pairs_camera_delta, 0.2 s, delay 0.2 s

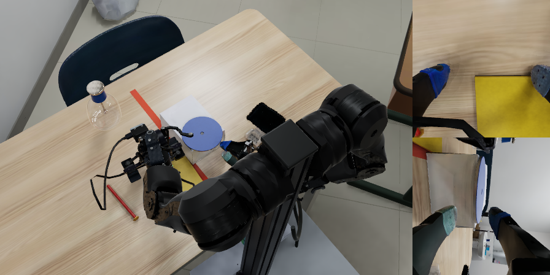R 45 32 1227, -83 -39 40, -12 -58 -81, 35. L -149 81 1280, -12 33 94, 86 -43 26, 91. Camera 1150, 0 -52 -86

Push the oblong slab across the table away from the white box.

R: position x=+0 y=+0 z=+0 rotation rx=+0.0 ry=+0.0 rz=+0.1 grip=-1 | L: position x=+22 y=+34 z=-20 rotation rx=-3.0 ry=+3.6 rz=+3.2
